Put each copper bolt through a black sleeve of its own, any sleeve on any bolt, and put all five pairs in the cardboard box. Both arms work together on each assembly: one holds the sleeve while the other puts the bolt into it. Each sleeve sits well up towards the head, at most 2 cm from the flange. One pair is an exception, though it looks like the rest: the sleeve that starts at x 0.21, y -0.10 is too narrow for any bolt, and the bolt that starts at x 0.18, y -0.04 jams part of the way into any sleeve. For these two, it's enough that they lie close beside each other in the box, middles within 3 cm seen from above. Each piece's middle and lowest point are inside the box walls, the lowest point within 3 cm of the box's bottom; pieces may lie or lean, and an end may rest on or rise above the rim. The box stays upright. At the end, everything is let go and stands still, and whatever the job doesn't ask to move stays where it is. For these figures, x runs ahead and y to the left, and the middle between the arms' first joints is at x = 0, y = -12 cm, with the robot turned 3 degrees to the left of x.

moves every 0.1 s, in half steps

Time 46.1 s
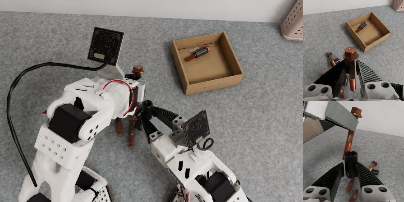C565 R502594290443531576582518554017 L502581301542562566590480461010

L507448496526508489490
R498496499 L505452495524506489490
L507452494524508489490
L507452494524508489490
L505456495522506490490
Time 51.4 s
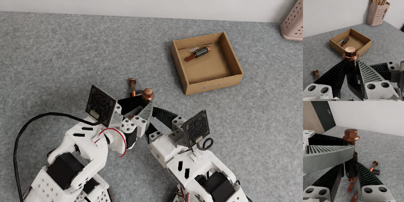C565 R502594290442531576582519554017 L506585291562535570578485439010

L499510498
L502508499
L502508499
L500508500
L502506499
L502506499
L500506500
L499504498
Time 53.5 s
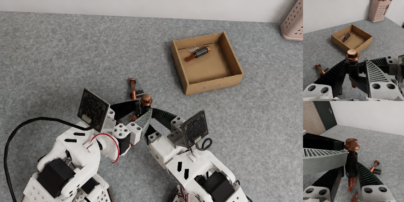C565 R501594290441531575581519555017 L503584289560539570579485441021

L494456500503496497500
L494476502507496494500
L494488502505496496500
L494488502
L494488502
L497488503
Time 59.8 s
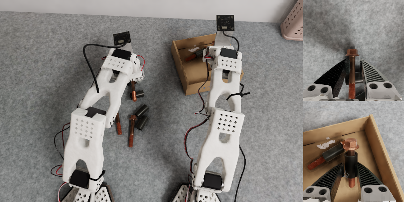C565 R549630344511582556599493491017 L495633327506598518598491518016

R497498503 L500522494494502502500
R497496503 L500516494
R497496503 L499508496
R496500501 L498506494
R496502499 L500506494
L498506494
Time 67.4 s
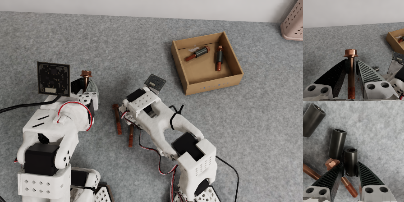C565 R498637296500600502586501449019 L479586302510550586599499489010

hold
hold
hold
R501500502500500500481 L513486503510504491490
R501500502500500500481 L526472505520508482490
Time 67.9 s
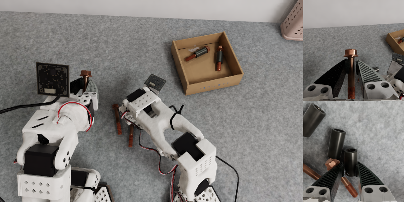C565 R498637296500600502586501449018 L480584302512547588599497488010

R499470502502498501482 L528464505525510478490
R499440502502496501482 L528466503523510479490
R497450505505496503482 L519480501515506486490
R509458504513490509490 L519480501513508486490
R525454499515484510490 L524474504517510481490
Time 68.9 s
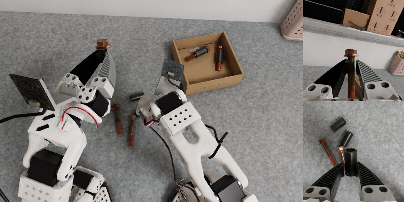C565 R505616295486596525594520473018 L490565302534501594590471468010

R525456499530480504490 L529480506512514476490
R520458498530480502490 L528480505512514478490
R518460499529478498490 L528480505512516476490
R513458501531478500490 L528476505512516476490
R511454501533480499490 L528472503514516475490
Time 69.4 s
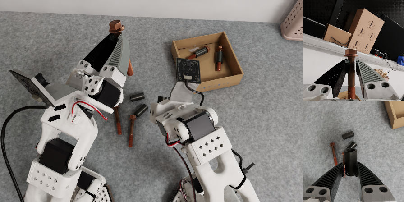C565 R510604294477585547597525500018 L496555303543476587576458451010

R509456502531480498490 L527472501514516475490
R507458502530480496490 L527476501512518476490
R502458499531476493490 L529504494507520481490
R499458498531476493490 L531526483506522486490
R496458499532478495490 L522530490498514494490
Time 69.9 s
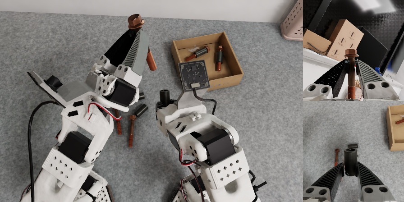C565 R511595294471573562596517524018 L502553301549459577560452436010

R496456501534478495490 L510520499496506499490
R498456501535480492490 L504508499
R498456501535480492490 L504510501
R498460499531482491490 L504508501
R498466499527486492490 L506508500
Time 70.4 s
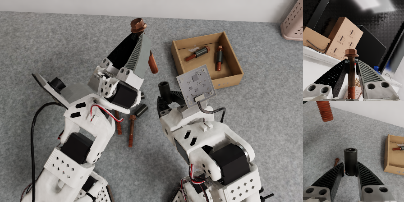C565 R510587294465559573591502542018 L502553300550459576559452435010

R498470499524488495490 L504506501
R498480501513492496490 L502504501
R498482499513494496490 L502504501
R498482499515492496490
R500480500517492495490
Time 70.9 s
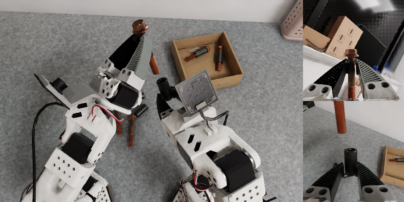C565 R510583294462552577588494547018 L503554301550459576559451435010

R499478498517494495490
R499478498515494496490
R499484498512496499490
R499490498508498500490
R499494498506498498490
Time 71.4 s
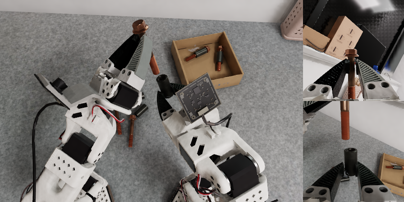C565 R510580294461547579586489549018 L503554300550459576558451435010

R499494498
R499494498
hold
hold
hold
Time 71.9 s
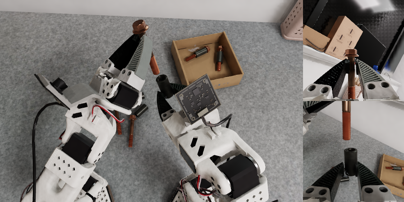C565 R510580294461547579586488550018 L503554300550459576558451435010

hold
L501504502499500498490
L503510503497502497490
L504514505496502495490
L504514507496502495490
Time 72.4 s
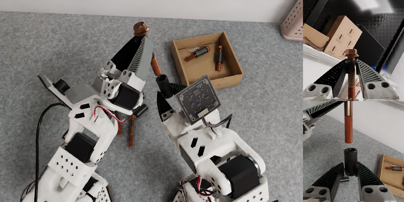C565 R510580294460546579586488550018 L503556301550458576556449435010

L504510505
L502506501498502499490
L502506501
hold
hold
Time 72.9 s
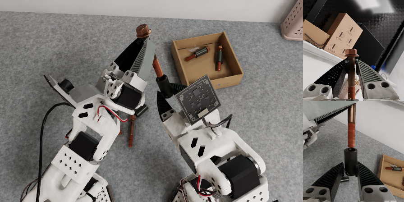C565 R510580294460546579586488550018 L504557302551459576554447435010

hold
hold
L497496497503500497490
L496492493505502495490
L498496494
L498498494505502496490
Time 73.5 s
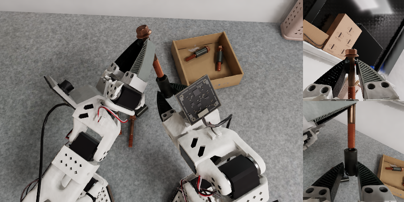C565 R510580294460546579586488550018 L503557301550457575553447434010

L498498494
hold
L499496496
L498498499
hold
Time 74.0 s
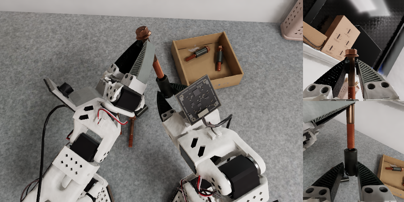C565 R510580294460546579586488550018 L503557301550455574552447433010

hold
hold
L503504497
L505510496501502504490
L505510495502502501490
L505508495
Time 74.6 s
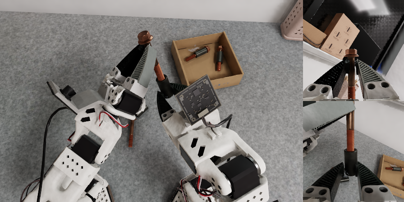C565 R510580294460546579586488550018 L504559300552455573551447432010

L505510495501504498490
L505510495501504498490
L501506498
hold
hold
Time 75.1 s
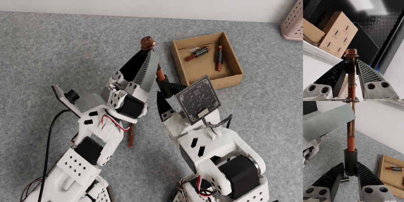C565 R510580294460546579586488550018 L505560299553454572549448431010

hold
L503506495502502499490
L505516495501504498490
L508520492499506498490
L508520492501506498490
L507520496499506498490
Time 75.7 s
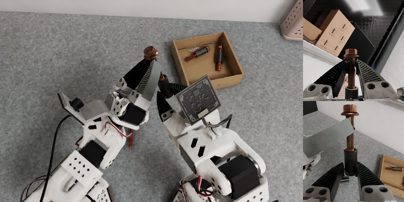C565 R510580294460546579586488550018 L506564297554451569546448427010

L508518498
L508516498498504501490
L506514500
L506514498498502501490
L505516496498504501490
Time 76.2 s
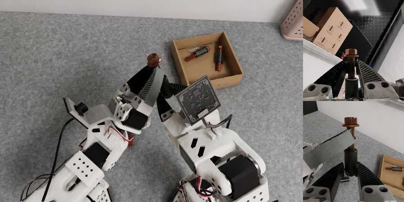C565 R510580294460546579586488550018 L507566296556450566543449426010

L505518496498504501490
L506512498
L504508501
L502506501
L503506503
L502504501
L502506501
L502504501
L502504501
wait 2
L501502502500500500514
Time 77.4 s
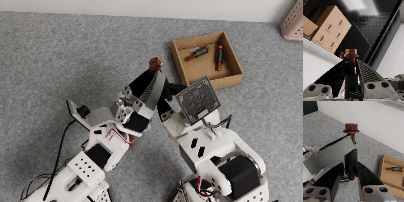C565 R510580294460546579585488550018 L507567295556450565541449425010

L501502502500500500512
L500502500500500500510
L498496499
L498496499
L498494499
hold
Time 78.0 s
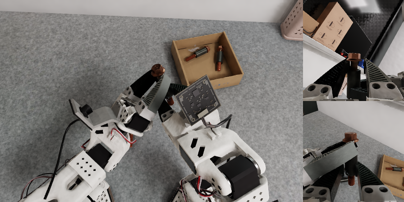C565 R510580294460546579586488550018 L508569296557452566542448426021

L484504496502494499500
L471506492502490499500
L476508494498492501500
L471494494498490501500
L461480488500486500500
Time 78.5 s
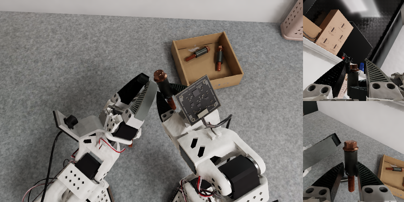C565 R510580294460546579585488550018 L502567293553449568545449427021

L473486493500490500500
L491494498
hold
hold
hold
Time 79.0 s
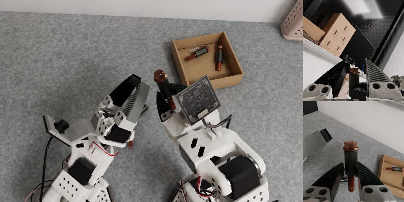C565 R510580294460546579585488550018 L500567292552450569547448428021

L483502513495486505506
L469500521493474510506
R510510512498508499490 L477500513493482510505
R519520524493516496490 L490502501490494509500
R522526527488518495490 L498508499488498510500
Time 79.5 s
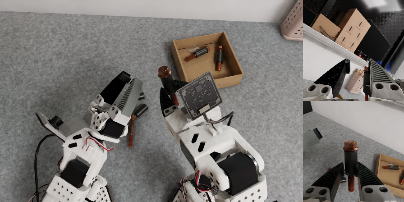C565 R512581296465547581588488545018 L497570296548464580558445440027

R522528527489518497490 L498506499490498509500
R531534537489524497490 L498512499485498513500
R538538546487528497490 L496518499480496518500
R528528532489518497490 L496510499489498511500
R527526530491518498490 L498508499490498509500
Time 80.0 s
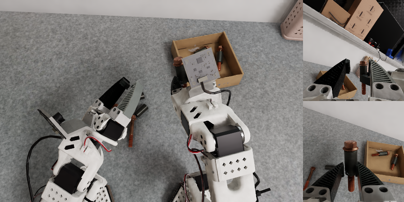C565 R519589305482555581595489528018 L497576296550483585565443450027

R537532542490524501490 L499518502482498516500
R534534538488522501490 L499516502483498515500
R534532538490518501490 L498512501485500513500
R538532547490520501490 L498516501482500516500
R537528544490520503490 L498514501485500514500
